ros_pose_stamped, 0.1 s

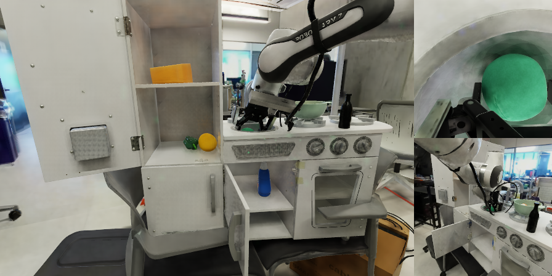R 864 47 233, 31 17 -94, 26 93 25, 70. Camera 235 394 411, 93 -29 -25, -30 -95 -3
pose: {position: {x: 0.8637, y: 0.0475, z: 0.2328}, orientation: {x: 0.150, y: 0.973, z: 0.108, w: 0.141}}
gripper: {position: 0.0705}

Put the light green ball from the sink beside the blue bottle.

pose: {position: {x: 0.8613, y: 0.0461, z: 0.2288}, orientation: {x: 0.154, y: 0.972, z: 0.100, w: 0.144}}
gripper: {position: 0.0699}
